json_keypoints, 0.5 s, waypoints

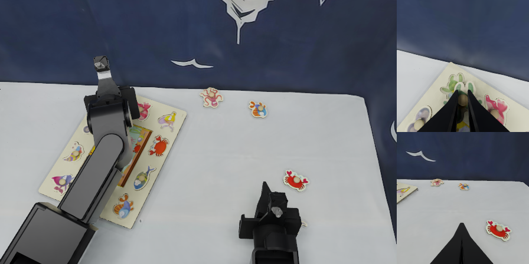R 335 -141 78, 97 0 -26, 0 -100 0, 0. L 549 181 59, 74 19 -65, 25 -97 0, 12. Camera 96 -21 747, 47 1 -88, 3 -100 0
{"right": {"points": [218.9, -140.9, 109.3, 334.9, -131.4, 78.4, 334.8, -151.4, 78.5]}, "left": {"points": [460.4, 159.0, 137.2, 552.9, 166.0, 59.4, 545.1, 196.9, 59.4]}}

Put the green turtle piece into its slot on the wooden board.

{"right": {"points": [218.8, -140.8, 109.3, 334.8, -131.3, 78.3, 334.7, -151.3, 78.4]}, "left": {"points": [406.3, 39.2, 132.0, 496.6, 19.9, 54.7, 498.6, 39.8, 54.7]}}
